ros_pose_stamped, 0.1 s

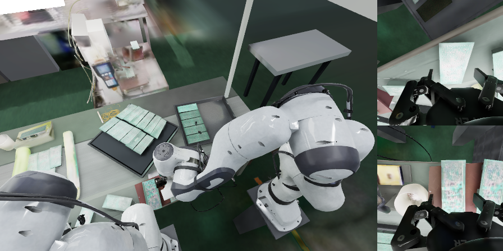R 241 150 94, 2 0 -100, -6 100 0, 87. L 228 603 42, 35 -17 -92, 44 90 0, 87. Camera -52 179 956, 55 -22 -81, -38 -93 0
right_pose: {position: {x: 0.2405, y: 0.1504, z: 0.0941}, orientation: {x: -0.029, y: 1.000, z: -0.001, w: 0.011}}
right_gripper: {position: 0.0869}
left_pose: {position: {x: 0.2281, y: 0.6034, z: 0.0420}, orientation: {x: 0.219, y: 0.956, z: -0.045, w: 0.191}}
left_gripper: {position: 0.0875}

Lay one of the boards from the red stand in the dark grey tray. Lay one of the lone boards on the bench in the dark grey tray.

right_pose: {position: {x: 0.2369, y: 0.1529, z: 0.0853}, orientation: {x: -0.028, y: 1.000, z: 0.001, w: 0.011}}
right_gripper: {position: 0.0873}
left_pose: {position: {x: 0.2264, y: 0.6040, z: 0.0409}, orientation: {x: 0.219, y: 0.956, z: -0.043, w: 0.189}}
left_gripper: {position: 0.0870}
